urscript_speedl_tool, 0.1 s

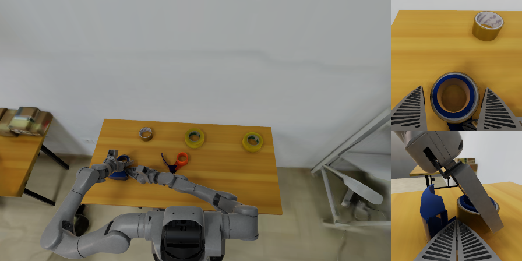R -420 1360 522, -88 37 31, 33 0 94, 0. L -447 1337 580, 5 84 55, 100 1 -9, 118. Camera 1378, 1 86 52, 100 -1 0

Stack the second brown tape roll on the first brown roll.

speedl(in_tool([0.000, 0.000, 0.000, 0.00, 0.00, 0.00]), a=5) # right
rq_move(255) # right
speedl(in_tool([0.000, 0.000, 0.000, -0.04, 0.01, -0.03]), a=5) # left
rq_move(87) # left
